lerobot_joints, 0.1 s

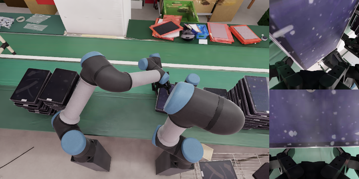R joints -205 -89 141 -145 -89 -104, 384 -333 42, 6 -1 -100, 98 -19 6, 85. L joints -228 -46 77 -96 -137 -7, 405 -198 73, -73 -28 -62, -22 -77 60, 85. Camera -173 -18 1025, 54 3 -84, 6 -100 1
{"right_j1.pos": -204.5, "right_j2.pos": -89.3, "right_j3.pos": 141.5, "right_j4.pos": -145.4, "right_j5.pos": -89.0, "right_j6.pos": -103.5, "right_grip.pos": 100, "left_j1.pos": -227.5, "left_j2.pos": -46.1, "left_j3.pos": 77.4, "left_j4.pos": -96.0, "left_j5.pos": -136.5, "left_j6.pos": -6.6, "left_grip.pos": 100}

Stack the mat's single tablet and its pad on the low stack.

{"right_j1.pos": -204.6, "right_j2.pos": -90.1, "right_j3.pos": 141.3, "right_j4.pos": -144.6, "right_j5.pos": -88.6, "right_j6.pos": -103.7, "right_grip.pos": 100, "left_j1.pos": -227.9, "left_j2.pos": -46.8, "left_j3.pos": 77.1, "left_j4.pos": -95.8, "left_j5.pos": -136.9, "left_j6.pos": -6.6, "left_grip.pos": 100}
